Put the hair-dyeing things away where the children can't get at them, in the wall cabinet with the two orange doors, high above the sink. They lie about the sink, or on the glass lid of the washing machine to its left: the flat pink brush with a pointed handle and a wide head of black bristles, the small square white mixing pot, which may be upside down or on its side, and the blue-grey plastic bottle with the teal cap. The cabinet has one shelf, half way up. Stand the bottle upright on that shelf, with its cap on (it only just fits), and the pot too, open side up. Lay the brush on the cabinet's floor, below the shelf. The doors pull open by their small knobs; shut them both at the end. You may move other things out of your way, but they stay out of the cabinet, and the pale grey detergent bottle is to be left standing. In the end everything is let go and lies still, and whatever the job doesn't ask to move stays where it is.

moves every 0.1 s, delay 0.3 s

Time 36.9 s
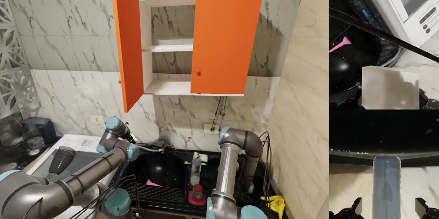C524 R666728521583511554445500584088 L445664499511571570435452559084

L572453507519500487490
L578449502519500486490
L561460500515501488490
L563459496514501488490
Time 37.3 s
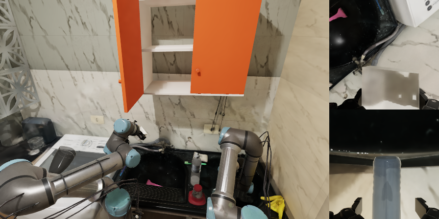C524 R666728521583511554445500584088 L461654501516557581430449550084

L564456491512503487490
L570451487511504486490
L574447480509506485490
L558458483506505489490
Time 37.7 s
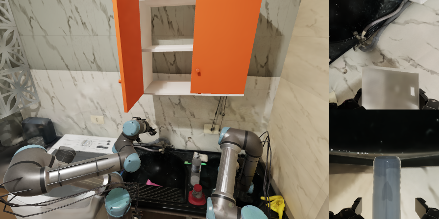C524 R666728521583511554445500584088 L477643501522544587425451544084

L559457478505507489490
L559456473503508488490
L564451467502510487490
L567447461501512486490
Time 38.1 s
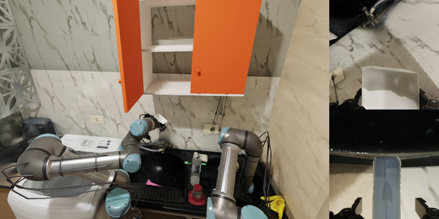C524 R666728521583511554445500584088 L493632497530534589421457543084

L551458468500510489490
L551457465499511489490
L550454463499512488490
L554447458498513487490
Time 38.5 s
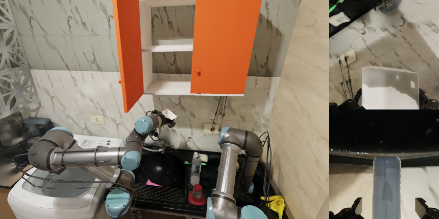C524 R666728521583511554445500584088 L508621489540529587420464549084

L554438457497513486490
L541450467498510489490
L538446468497509489490
L533438473497507489490
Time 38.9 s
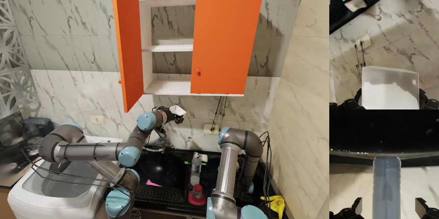C524 R666728521583511554445500584088 L520610480551525582423472557084

L531427475497507488490
L525416480497505487490
L517433486498504490490
L513429490498503490490
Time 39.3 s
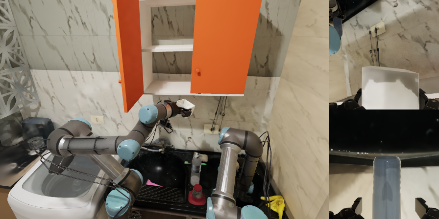C524 R666728521583511554445500584088 L529596472560522577425481564084

L506425495498501490490
L502416498498500489490
L496409503498499489490
L495428504498499492490
